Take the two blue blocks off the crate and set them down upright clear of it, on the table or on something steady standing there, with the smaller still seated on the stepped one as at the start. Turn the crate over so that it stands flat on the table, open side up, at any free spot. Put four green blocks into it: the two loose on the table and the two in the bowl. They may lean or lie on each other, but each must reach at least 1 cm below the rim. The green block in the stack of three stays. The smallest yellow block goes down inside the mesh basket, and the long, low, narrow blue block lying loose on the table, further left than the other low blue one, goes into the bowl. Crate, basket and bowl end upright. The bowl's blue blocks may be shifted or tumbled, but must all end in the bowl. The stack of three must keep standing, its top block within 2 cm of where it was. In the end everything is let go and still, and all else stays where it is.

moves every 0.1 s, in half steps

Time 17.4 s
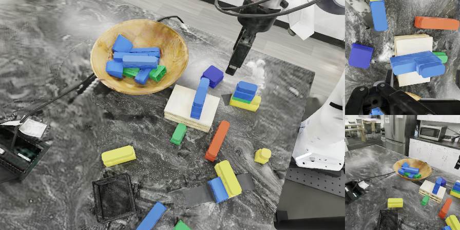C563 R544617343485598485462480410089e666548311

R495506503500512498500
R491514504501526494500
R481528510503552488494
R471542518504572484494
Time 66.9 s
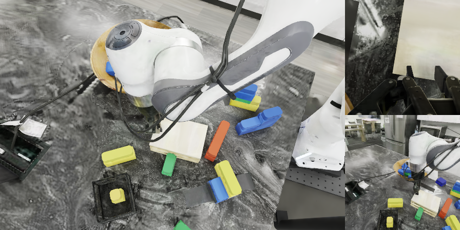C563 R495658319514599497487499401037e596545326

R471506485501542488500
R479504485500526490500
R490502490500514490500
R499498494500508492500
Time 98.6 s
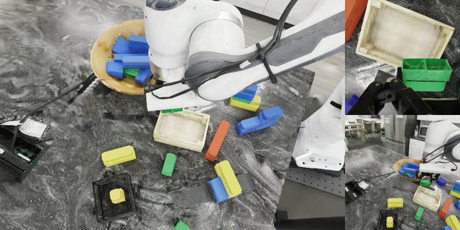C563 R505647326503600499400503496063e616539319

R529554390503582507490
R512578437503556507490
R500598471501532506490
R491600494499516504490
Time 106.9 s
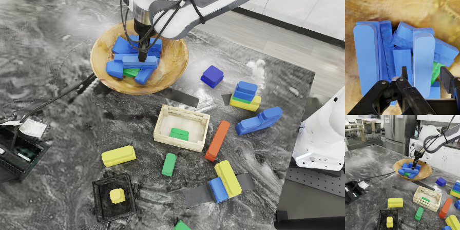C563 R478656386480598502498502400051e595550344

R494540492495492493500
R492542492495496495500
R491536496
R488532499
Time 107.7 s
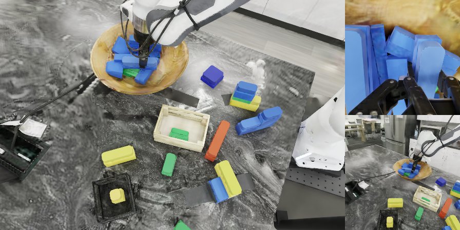C563 R477664384483598498500498400034e591553347

R492500506504498499466
R492500506504498499466
R495500505502498498466
R497502503
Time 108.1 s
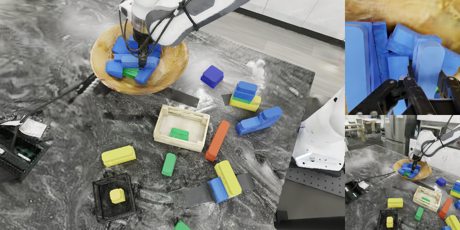C563 R477664385482598500501500400034e591553348

hold
hold
hold
R500488498
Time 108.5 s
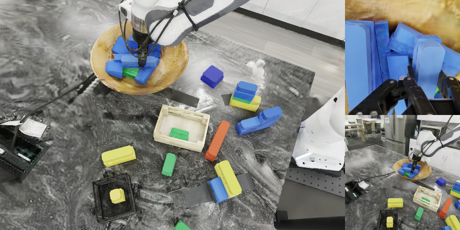C563 R476664385483598500501500400034e590553348

R501474496
R503466497
R507460497
R511468496
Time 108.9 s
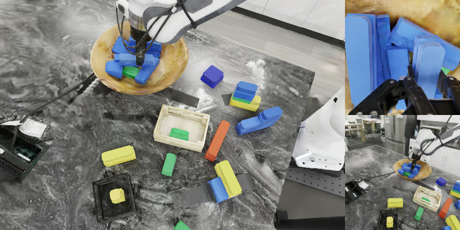C563 R475661386482598500501500400034e590553347

R513474495
R516480493
R518482494
R518484494
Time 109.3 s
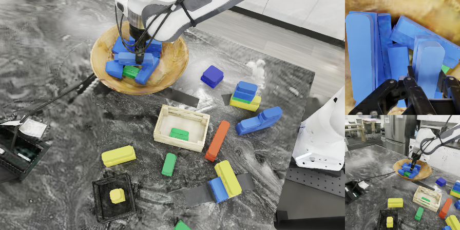C563 R474660386482598500501500400034e590553347

R518484494
R516484493
R513488495
R509494496
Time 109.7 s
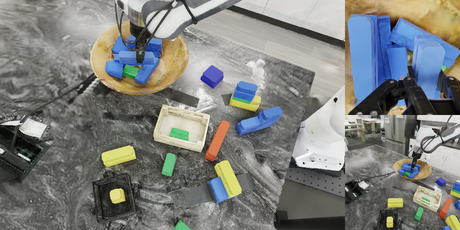C563 R476658385483599500501500400034e591552346

R509502496
R507506497
R502506498
hold
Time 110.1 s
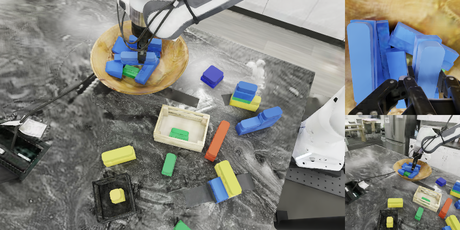C563 R477658385484599499500499400034e592552346

hold
R496498501
R496498501
R496500501
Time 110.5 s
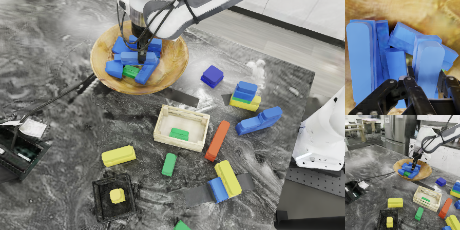C563 R477658385484599499501499400034e592552346

R496500501
R496500501
R496500501
R496500501
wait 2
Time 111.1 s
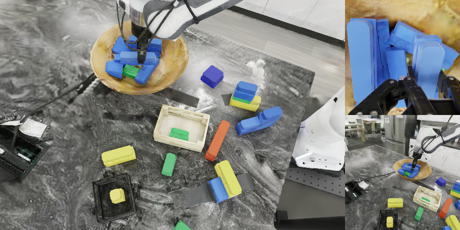C563 R477658385483599499501500400034e592552346

hold
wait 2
R498502516501500504490
R495502530501500506490
R495502548500500508490
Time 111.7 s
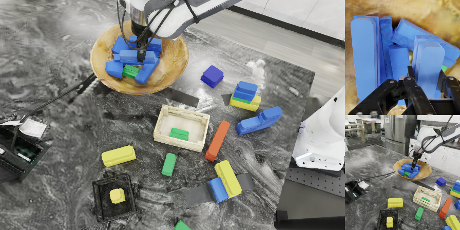C563 R476658387481598500501500400034e592552347

R493504558500500510490
R492510552500500510490
R490516543500500508490
R490522524
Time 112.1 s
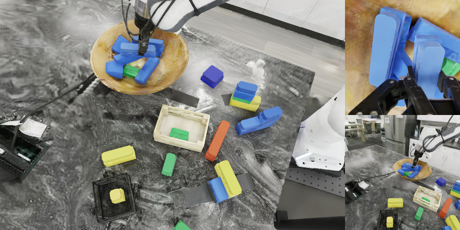C563 R476658394476597500501500400034e593552349

R490526510
R491522504
R491516502
R493512503500500500514
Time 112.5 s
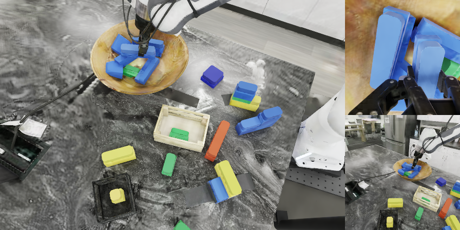C563 R476660394476597500501500400034e592553350

R493508503500500500508
R493508503500500500508
R493508503
R493508503
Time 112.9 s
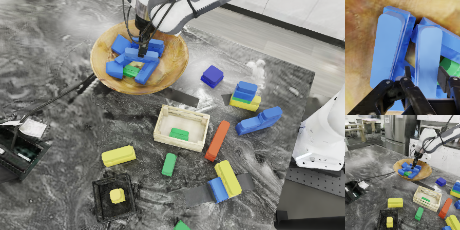C563 R476660395476597500500500400042e592553350

R493506503
R495504503
R495500503
R497498503
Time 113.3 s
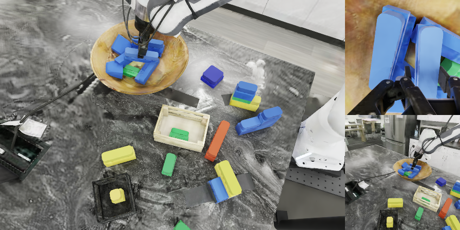C563 R475661395475597500501500400042e592553350

R498498502
hold
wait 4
R508480502
R512462501
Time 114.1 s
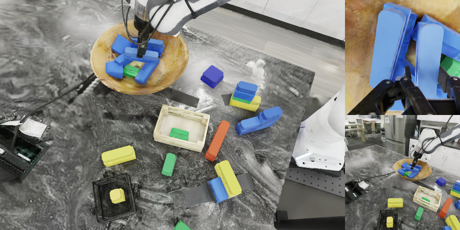C563 R474660395475597500500500400042e592553350

R512452476502514502500
R513448450505528503500
R509462414509546506509
R508478393514558509509
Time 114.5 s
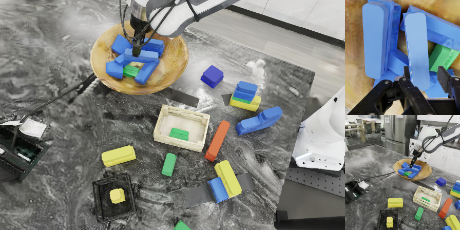C563 R472655389473596506487502401048e593551345

R507498395523560507507
R508512410528560504500
R510514439524548501500
R509510461520538502500
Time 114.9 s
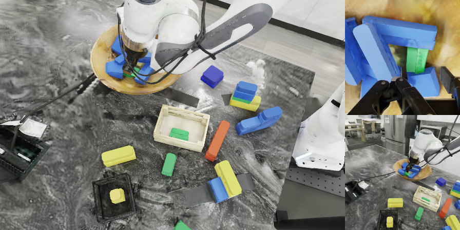C563 R469657374475594524463514408052e592549337

R513504487512526503500
R518500502506516501500
R521500509502510498500
R521500509502508498500
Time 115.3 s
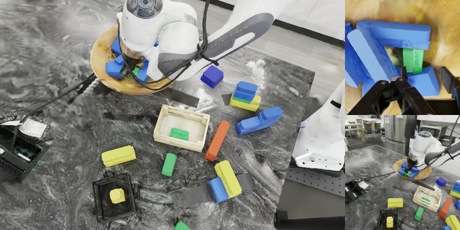C563 R469657373476593529457516411052e591549335

R520500504502506498500
R518500500502506498500
R517498498
R515496499
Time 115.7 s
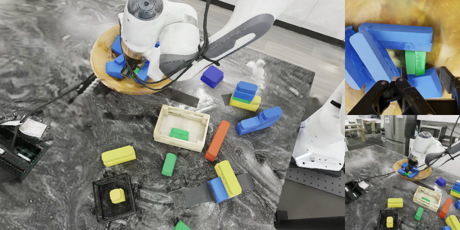C563 R470658374477593530455517412052e591549335

R513494499
R509494498
R504496499
hold
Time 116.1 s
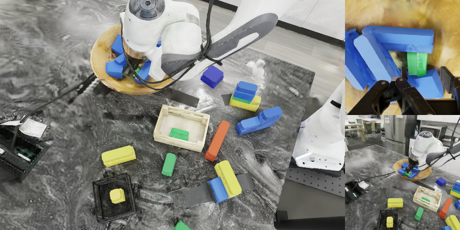C563 R472657374477592531454517413052e592548335

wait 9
R497518503500492500500
R494536509500484500500
R489550514500484500500
R481560520498486502500
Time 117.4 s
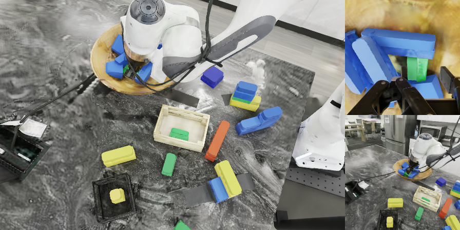C563 R472659374478593530457519412052e592549335

R476564523497490503500
R471562526499492504500
R465550527499494506500
R459538526499496506500
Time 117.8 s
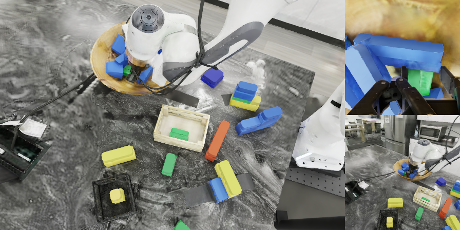C563 R472669376478593529459518410052e587552339

R453524524501496506500
R452516522501496506500
R459508517501496506460
R466506513501496506460
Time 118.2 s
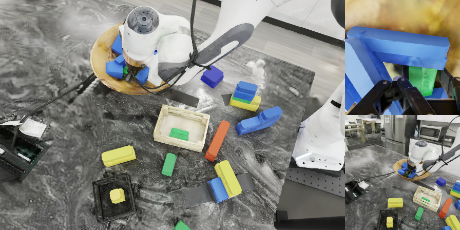C563 R468671378478593529459518410043e584555340

R475504511501496504460
R479502510501496504463
R480504508499496504466
R480502508499496504466
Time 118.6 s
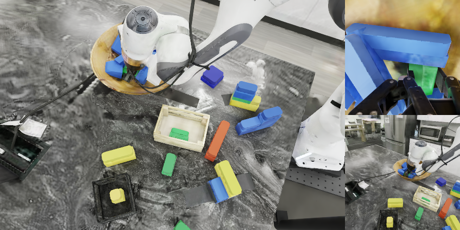C563 R467671379477593529459518410035e583555341

R482504506499496504466
R487504503
R490506498500498502467
R493504496500498502467
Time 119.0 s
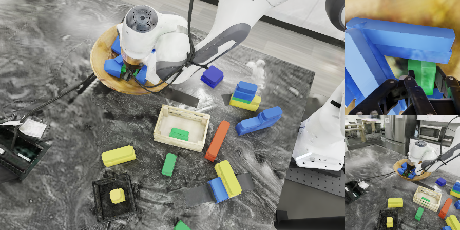C563 R466671380476593529460518410033e583556341

R493504496500498502467
R493504496
R493504496
R495504497
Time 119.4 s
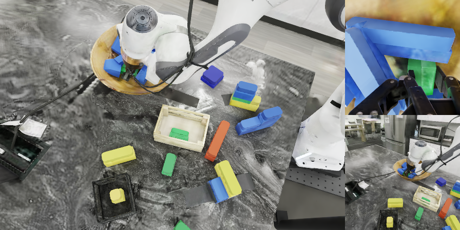C563 R466671380476592529460518410033e582556341

R495506497
R502488490
R507470485
R510436482
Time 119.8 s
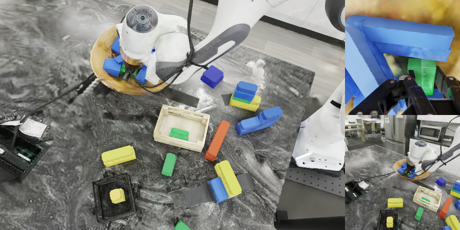C563 R465670379475592529461518410033e583555340

R517406479
R524386485
R531380491
R536402494497502493490
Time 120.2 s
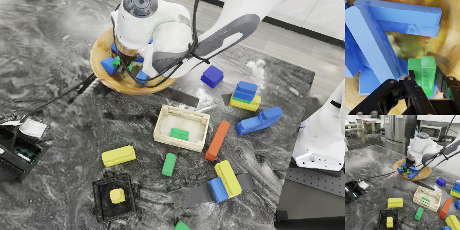C563 R463657378472591529461517409033e587552338

R536424496498502491490
R536456496498504491490
R533478497498504491490
R531490497498504491490
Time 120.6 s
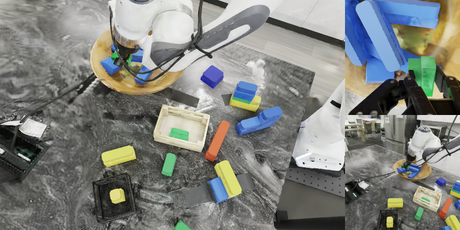C563 R464650378472591530461517410033e590550336

R531492497497504493490
R530492496497502493490
R530492496497502493490
R528490496497502493490
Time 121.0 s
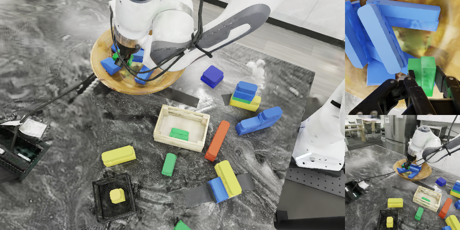C563 R465650378474592529461517410033e591549336

R523490497
R517492496
R511498496
R504502499
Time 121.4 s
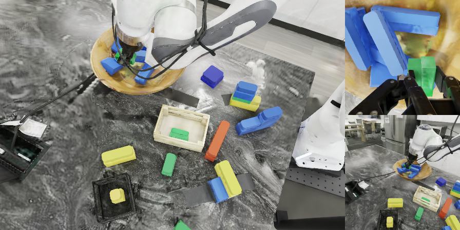C563 R468649377475593529461518410033e592548335

hold
R498504502
R496502501
R496500501
R494500501
R494500501
R494500501
R494500501
R494500501
R494500501
R494500501
R494500501
R496502501
R496502501
R496502501
R496502501
R503484495
